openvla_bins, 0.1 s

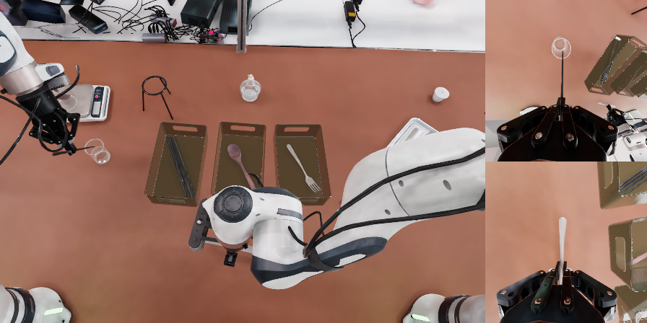R -21 233 884, -2 45 89, 22 -87 44, 10. L -454 -34 852, 25 78 58, 95 -32 2, 6. Camera 961, 2 -45 -89

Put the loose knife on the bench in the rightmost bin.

128 128 128 128 128 128 0 128 128 128 128 128 128 1
